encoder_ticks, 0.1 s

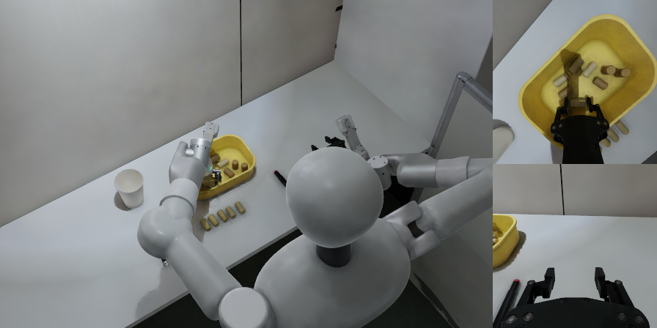R joints 20 91 -53 -124 85 -7 -28, 467 -326 126, 90 9 -42, 10 -99 0, 48. L joints -90 7 113 -50 -109 53 2, 593 16 31, 27 -21 -94, -61 -79 0, 46. Camera -460 494 1695, 51 -30 -81, -51 -86 0
2274,3086,1448,638,3014,1974,1724,48,1025,2127,3334,1475,813,2648,2076,46

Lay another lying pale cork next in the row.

2274,3086,1448,638,3014,1974,1724,49,1035,2124,3339,1480,817,2641,2074,46
